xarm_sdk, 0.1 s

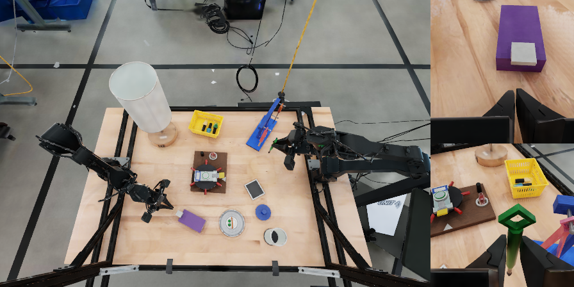R 74 -219 210, 32 77 -54, 92 -39 0, 10. L -142 201 35, -32 -73 -60, -92 39 2, 0. Camera -253 6 932, 41 1 -91, 1 -100 -1
right.set_servo_cartesian([73.9, -219.0, 209.9, 179.9, -57.0, 67.3])
right.set_gripper_position(103)
left.set_servo_cartesian([-141.6, 200.7, 35.0, 178.5, -53.1, -111.6])
left.set_gripper_position(0)

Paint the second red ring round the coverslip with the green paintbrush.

right.set_servo_cartesian([88.2, -239.8, 205.1, 179.8, -57.0, 65.8])
right.set_gripper_position(0)
left.set_servo_cartesian([-149.6, 199.4, 33.2, 179.5, -54.7, -115.4])
